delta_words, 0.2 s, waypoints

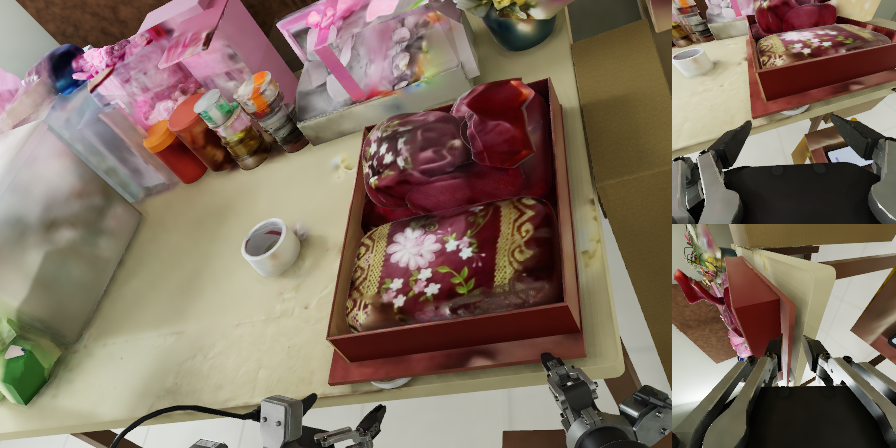R -106 679 376, -27 42 87, -7 89 -45, 29. L -351 652 389, 31 58 75, 92 0 -38, 100. Camera 705, -36 63 69, 87 50 0

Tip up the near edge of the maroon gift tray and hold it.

R left 4 down 2 away 15 tipaway 0 close 1 L right 0
